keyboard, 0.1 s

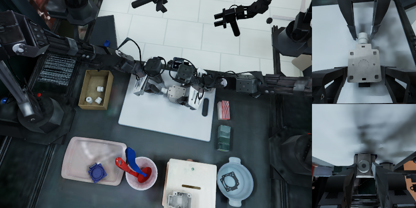R 24 717 327, 73 64 -23, 30 1 95, 21. L 94 713 306, -58 79 19, 31 -1 95, 53. Camera 769, 0 94 35, 100 0 0

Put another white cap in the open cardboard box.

R> a4 r2 w1 x17 L> x12
